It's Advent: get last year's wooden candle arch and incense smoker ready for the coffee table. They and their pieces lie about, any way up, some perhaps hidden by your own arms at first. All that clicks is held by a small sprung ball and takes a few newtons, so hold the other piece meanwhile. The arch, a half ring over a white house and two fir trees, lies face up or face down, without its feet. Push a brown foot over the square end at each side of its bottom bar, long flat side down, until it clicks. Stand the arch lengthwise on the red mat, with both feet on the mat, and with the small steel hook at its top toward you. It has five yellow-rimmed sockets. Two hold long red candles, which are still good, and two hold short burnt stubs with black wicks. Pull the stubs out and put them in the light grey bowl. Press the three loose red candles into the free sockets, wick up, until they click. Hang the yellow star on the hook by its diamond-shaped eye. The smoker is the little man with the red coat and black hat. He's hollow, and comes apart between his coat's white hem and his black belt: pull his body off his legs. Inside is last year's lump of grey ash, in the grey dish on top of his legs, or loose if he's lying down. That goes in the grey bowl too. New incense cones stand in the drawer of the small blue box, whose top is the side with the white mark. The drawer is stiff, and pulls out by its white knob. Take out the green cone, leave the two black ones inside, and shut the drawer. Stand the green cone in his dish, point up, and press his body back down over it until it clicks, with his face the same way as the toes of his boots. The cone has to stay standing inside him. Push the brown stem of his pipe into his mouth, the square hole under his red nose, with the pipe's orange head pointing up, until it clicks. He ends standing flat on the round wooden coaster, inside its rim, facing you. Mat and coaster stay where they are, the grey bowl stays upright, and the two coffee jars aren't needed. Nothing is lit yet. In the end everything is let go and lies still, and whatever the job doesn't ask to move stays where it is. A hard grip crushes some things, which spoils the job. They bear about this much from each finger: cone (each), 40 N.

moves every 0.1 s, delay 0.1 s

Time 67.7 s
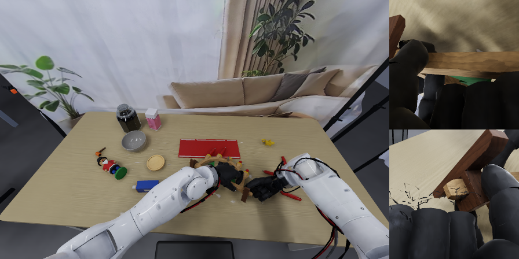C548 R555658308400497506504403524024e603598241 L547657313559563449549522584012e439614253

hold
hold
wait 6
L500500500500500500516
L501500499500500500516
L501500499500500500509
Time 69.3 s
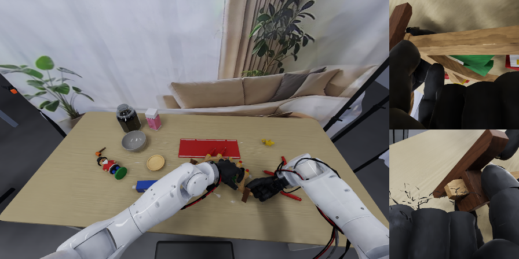C548 R555658308400498506504403524024e604597241 L547651314558564449549522584020e439614254

R499498502506498496490e507493498 L500480498511504509500
R499497503511494492490 L501483495514506510500
R497494504513493493490 L501486493514506511500
R497495504513494493490 L501486493514506512500
R498496502514494493490 L501485493514506512500
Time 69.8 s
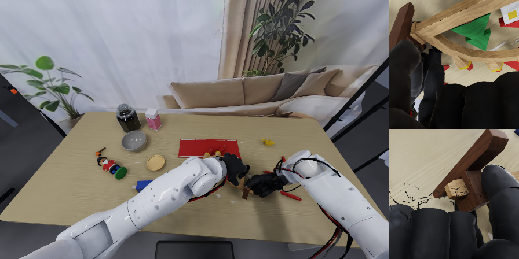C548 R555657311400509499491401506024e606595239 L546642313538585463553512584020e437611260

R498497502514494493490 L500485493514506511500
R499498501514494493490 L500486493514507511510
R499499501514493494490 L500487493514507512510
R500499501514493495490 L501486493514506512506
R500500502514494495490 L502485492513506511500
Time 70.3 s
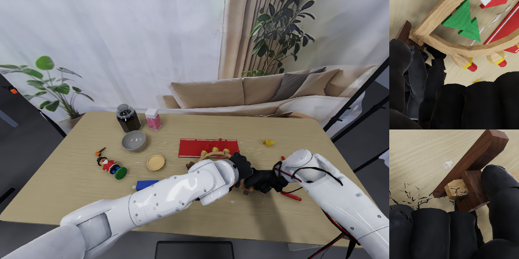C548 R556657312403521492481404481024e609594235 L545636311517597482559505581028e438607267

R500501501515494495490 L502486492513506511500
R499501501515494495490 L502486493514507512500
R500502501514494496490 L503491494508505507500
R500502501514494496490 L502496497503502501500
R500503501514494496490
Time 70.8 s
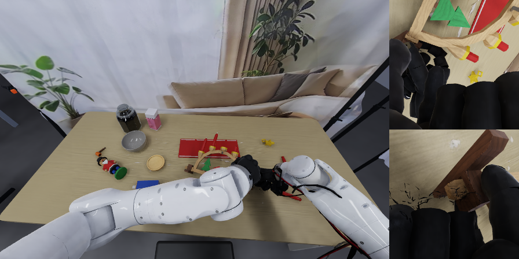C548 R557657314407535489475417451024e610592228 L545630309500600500565500576029e441603272

R500503501515494497490
R501504502515494497490 L501500498
R501504502514494497490
R500504503514494498490
R500505503515495498490
